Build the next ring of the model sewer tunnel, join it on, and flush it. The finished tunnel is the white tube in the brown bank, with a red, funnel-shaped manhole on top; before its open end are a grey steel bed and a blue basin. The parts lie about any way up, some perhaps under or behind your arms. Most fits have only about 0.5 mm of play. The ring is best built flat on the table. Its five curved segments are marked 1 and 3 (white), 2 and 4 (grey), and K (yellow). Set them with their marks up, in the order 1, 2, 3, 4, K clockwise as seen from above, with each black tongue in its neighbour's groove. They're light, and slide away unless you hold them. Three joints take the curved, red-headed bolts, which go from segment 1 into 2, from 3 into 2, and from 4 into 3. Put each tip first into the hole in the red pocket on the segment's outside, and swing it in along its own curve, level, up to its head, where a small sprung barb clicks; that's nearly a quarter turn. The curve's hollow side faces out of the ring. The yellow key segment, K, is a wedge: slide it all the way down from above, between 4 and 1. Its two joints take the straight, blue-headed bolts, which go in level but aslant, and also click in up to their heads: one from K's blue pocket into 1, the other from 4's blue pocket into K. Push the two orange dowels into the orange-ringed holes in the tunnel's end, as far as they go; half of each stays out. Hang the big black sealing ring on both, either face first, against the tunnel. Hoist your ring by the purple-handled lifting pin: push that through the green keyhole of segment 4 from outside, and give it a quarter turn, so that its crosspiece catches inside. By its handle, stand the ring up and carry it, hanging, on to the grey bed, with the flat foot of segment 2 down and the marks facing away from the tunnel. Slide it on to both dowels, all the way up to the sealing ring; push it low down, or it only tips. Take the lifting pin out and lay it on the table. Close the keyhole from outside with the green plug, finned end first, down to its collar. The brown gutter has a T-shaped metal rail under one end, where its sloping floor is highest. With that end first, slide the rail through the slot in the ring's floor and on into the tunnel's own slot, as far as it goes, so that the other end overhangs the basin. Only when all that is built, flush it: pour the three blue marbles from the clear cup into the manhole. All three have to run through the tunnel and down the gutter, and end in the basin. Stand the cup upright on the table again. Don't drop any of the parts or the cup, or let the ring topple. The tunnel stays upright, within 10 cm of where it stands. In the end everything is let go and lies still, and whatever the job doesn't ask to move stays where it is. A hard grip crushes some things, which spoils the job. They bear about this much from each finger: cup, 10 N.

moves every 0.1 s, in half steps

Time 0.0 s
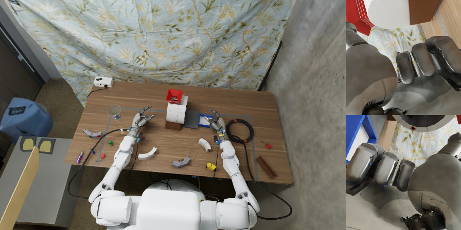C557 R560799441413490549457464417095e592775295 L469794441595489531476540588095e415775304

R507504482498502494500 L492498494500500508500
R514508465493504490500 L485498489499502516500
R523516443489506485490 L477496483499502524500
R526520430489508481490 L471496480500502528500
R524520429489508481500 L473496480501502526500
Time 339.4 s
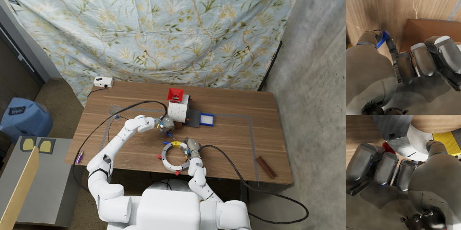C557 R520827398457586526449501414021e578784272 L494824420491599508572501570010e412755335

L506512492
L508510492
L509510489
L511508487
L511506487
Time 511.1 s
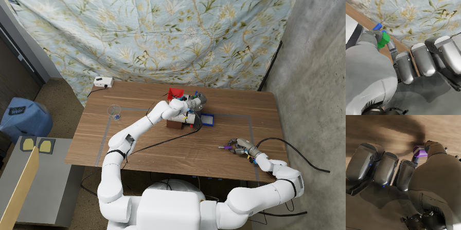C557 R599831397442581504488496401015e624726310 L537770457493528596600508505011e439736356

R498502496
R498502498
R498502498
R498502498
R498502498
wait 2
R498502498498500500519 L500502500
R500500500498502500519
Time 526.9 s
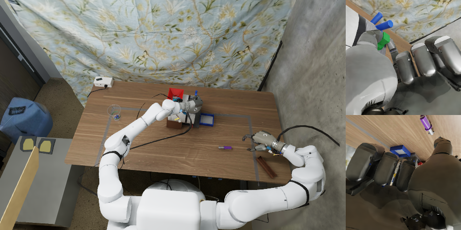C557 R616795385463593508535522409048e628707304 L536777458511528595599501488011e434738355

L500508496
L500506498
L500506498
hold
hold
Re507520478
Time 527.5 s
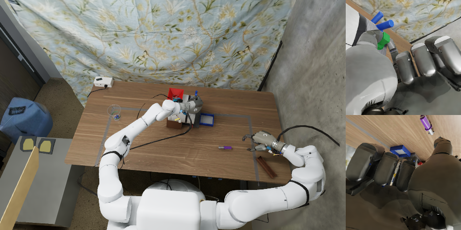C557 R616795385463593508535522409048e628707304 L537778457511528595599501488011e434738355

Re510540461
R500494500e510548457
R502500496e508548461
R509512479e506552458
R517516473494500496500e506558456
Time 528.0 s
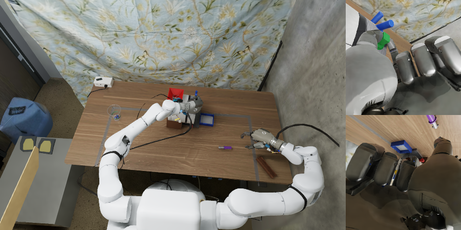C557 R613793389461591510534525409048e629714300 L537778457511528595599501488011e434738355

R519514473494500494500e501564454
R520512471494500494500e497572452
R522512469494500494500e493586450
R526510466494502492500e487604449
R526510466494502492500e485602451
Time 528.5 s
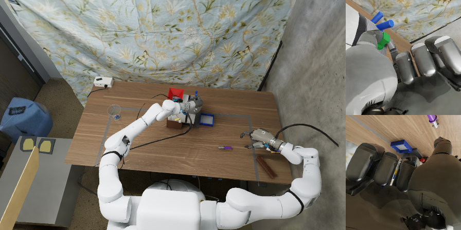C557 R613794390460591510534525409048e629720298 L537778457511528595599501488011e434738355

R524508467494500492500e485592455
R526508464494500492500e486582459
R528506464496502494500e488570461
R534506462496504494500e490558461
R538508458496504494500e494546460
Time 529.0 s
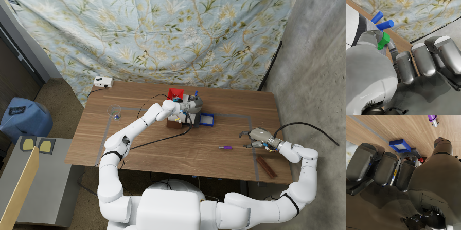C557 R611794390461591509536525410048e628728296 L537778457511528595599501488011e434738355

R538508458496504494500e496532464
R536508462496504494500e498518470
R530508468494502492500
R523508475494500492500
R521506477496498492500
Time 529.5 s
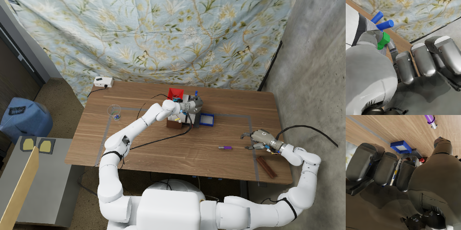C557 R613794388460591510533525409048e627733294 L537778457511528595599501488011e434738355

R521506479495498490500
R521506479493498490500
R521506479493498490500
R515502485498500494500
R510502491
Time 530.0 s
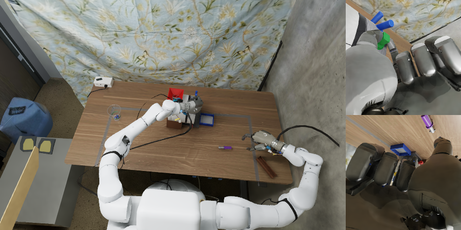C557 R615794386462592509534523409048e627732293 L537778457511528595599501488011e434738355

R504504494
R502502496
hold
hold
hold
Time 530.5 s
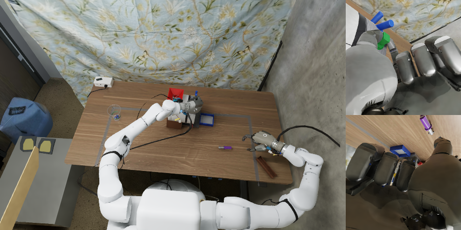C557 R615795385463593508535522409048e628731291 L537778457511528595599501488011e434738355

hold
R510502495498508502500 L498498500
R517506489498516504500 L500496500
R530520470496526504500 L500496500500500500518
R537530454492532504500 L498496500500500500518
R541544440486534505500e501480406 L498498500500500500513
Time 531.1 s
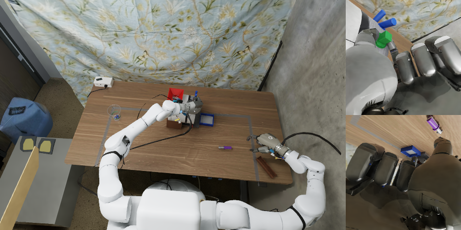C557 R621795384462591515518524404048e629725280 L536779457511529595599502488021e434738355

R543540441488540509500e493516380 L502488504
R555532441491550511500e488534352 L502486504
R568528432491558513500e481538337 L502488504
R582520427493562512500e473532335 L502484504
R582516429495558510500e470520355 L500478502
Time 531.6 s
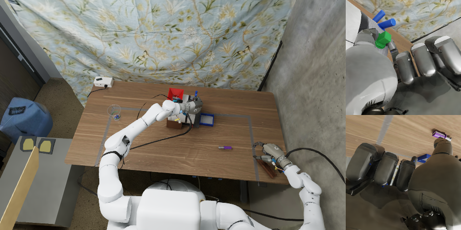C557 R631802374462589524482518403048e626731256 L536779457511529595599502488023e434738355

R561514440494546508500 L500460496
R540514458496538508500 L500442492
R538516460496538508505 L495426482500498498507
R540520460497538510505 L491420476500496494507
R522510473498524506500 L493444484
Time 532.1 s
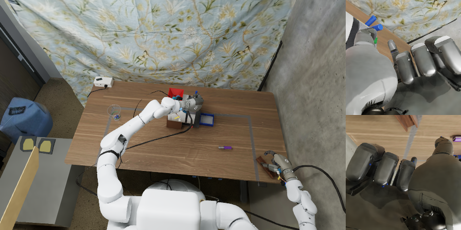C557 R642805365465588533450512415052e619733237 L535766453510530595599500490028e429736355

R523512475498524504500 L475464487497494488505
R532516472498532506500 L455478481491488480505
R540526462496538508500 L437478482488482473507
R538530462497538510500 L433482480486480469505
R536534462497538510500 L433488480486480469506
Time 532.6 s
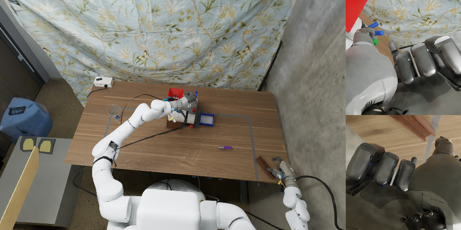C557 R652810358471587541426507433052e614735229 L524759448505537593598479503036e419743348

R536538462496538508500 L431488480486480469505
R534536464496538508500e469530478 L431488480486480469507
R534534468497538510500e469534484 L429488480486478469505
R519518485500522506500 L427494482486478469507e451528443
R502504498502508502500 L427496484486480469505e453524441
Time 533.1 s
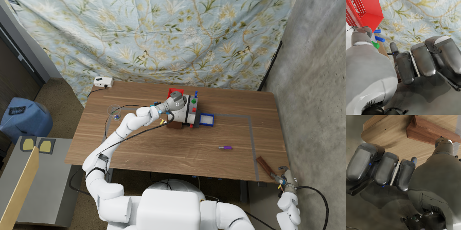C557 R660817350478587545411501455052e608740225 L508756443502548588586455523045e408752335

R496500502 L421504488486480471507
L419508491486480469506
L448510495491486482500
L448514497491486484506
L440508495489486475505
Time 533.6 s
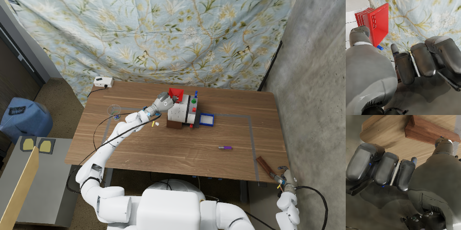C557 R660817351478586546411501455052e608740225 L493757441502556583571441539054e401756323

L444508499491488480500
L442514499491486482505
L436512498489484477505
L446510499491486482500
L444512499491486482506
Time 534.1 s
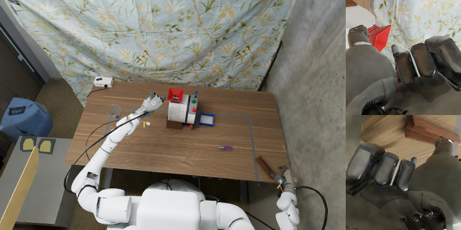C557 R660817351478586546411501455052e608740224 L480759441503563578554434552060e398759313

L436510496489484475506
L444510499493486480500
L444512497491486482506
L436512496489484475505
L446508499493486482500
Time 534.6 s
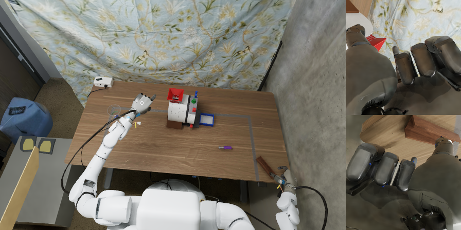C557 R660817351478586546411501455052e608740224 L466761440506568573534430563067e396762305

L446516499491486482505e494504470
L438518500489484475505e494506468
L446514501491488482500
L444522501491488482500
L438524502489484477500
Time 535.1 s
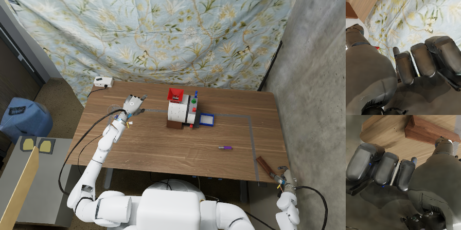C557 R660817351478586546411501455052e608740224 L454764440512573568515431571071e395764299

L444524503491486480500
L448528503491486480506
L440530503489484477506
L448528503491486480500
L446528503491486480500
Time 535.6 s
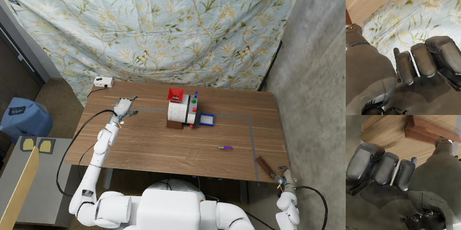C557 R660817351478586546411501455052e608740224 L442771441517576563494437577076e397767294

L440532503489484477500
L446526503491486482500
L446528503491486480505
L440530503491484474505
L444528503491486480500
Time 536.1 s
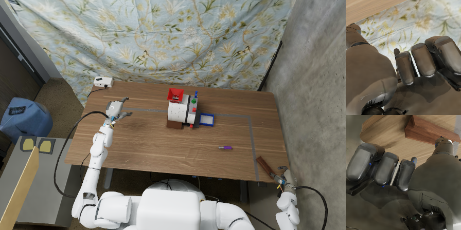C557 R660817351478586546411501455052e608740224 L429778442525577559474447581080e400769291

L446530503491486480500
L438530505489484477500
L446528503491486482500
L446526503491486480505
L440530503489484475505
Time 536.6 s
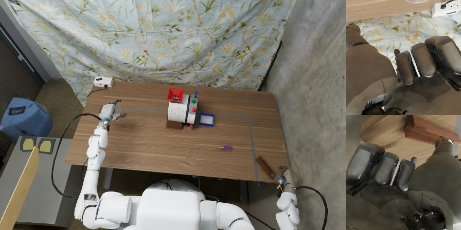C557 R660817351478586546411501455052e608740224 L417785442533577555457460581083e402771291

L446526505491486480500
L446520505493486482500
L440524507491484476500
L446524505491486480500
L448522505493486480505
